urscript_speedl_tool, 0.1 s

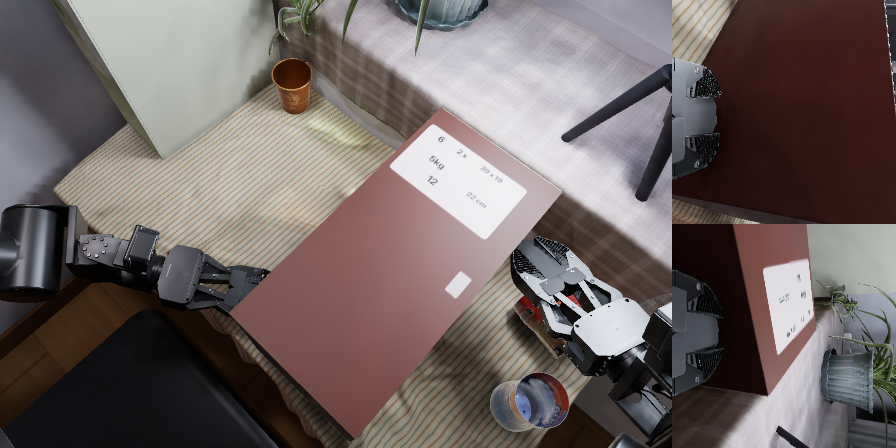R 246 591 229, -41 29 86, 90 0 43, 0. L -90 704 198, 95 25 -15, -16 0 -99, 0. Camera 768, 0 91 41, 100 0 0

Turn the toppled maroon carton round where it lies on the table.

speedl(in_tool([0.002, 0.021, 0.007, 0.07, -0.01, 0.02]), a=5) # right
rq_move(255) # right
speedl(in_tool([0.004, 0.009, 0.019, -0.04, -0.01, 0.01]), a=5) # left
rq_move(255) # left
